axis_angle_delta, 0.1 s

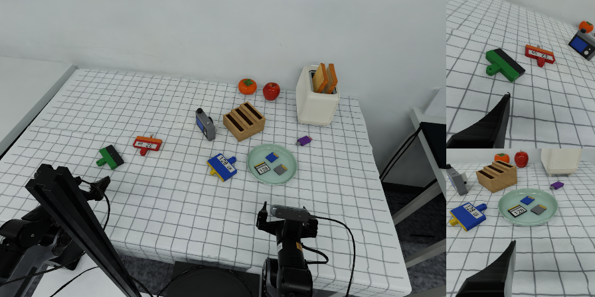R 169 -296 114, 92 2 -40, 1 -100 -1, 100. L 166 272 117, 90 -12 -43, 0 -96 27, 100. Camera -158 -172 766, 61 9 -78, 16 -99 1

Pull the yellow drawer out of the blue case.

right position: 0.0 0.2 0.1; rotation: 0.50 0.86 -0.09 3.5; gripper: 6.0
left position: 0.3 -0.6 0.4; rotation: 0.23 0.77 -0.59 3.7; gripper: 6.0
